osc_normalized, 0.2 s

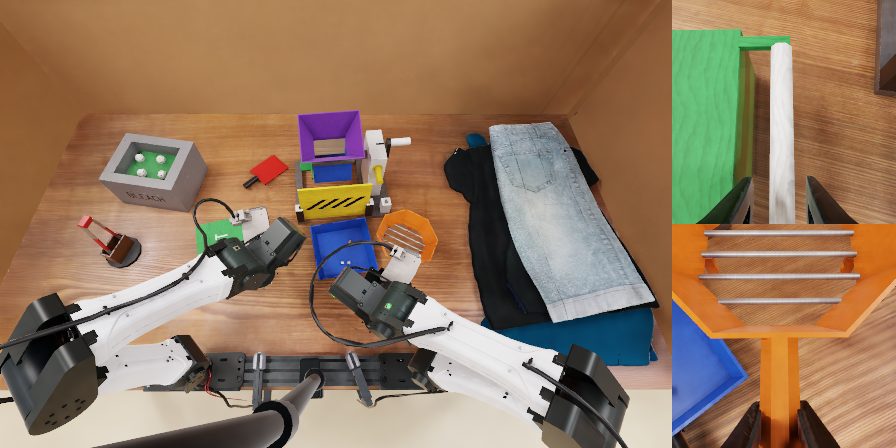R 188 -171 96, 64 -24 -73, -44 -89 -10, 16. L 258 115 108, 61 17 -78, 25 -97 -1, 26. Camera -48 -50 805, 46 0 -89, 0 -100 0

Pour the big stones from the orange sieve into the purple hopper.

[0.002, -0.016, -0.090, -0.046, 0.014, -0.010, 1.00, 0.000, 0.000, 0.000, 0.000, 0.000, 0.000, 0.43]
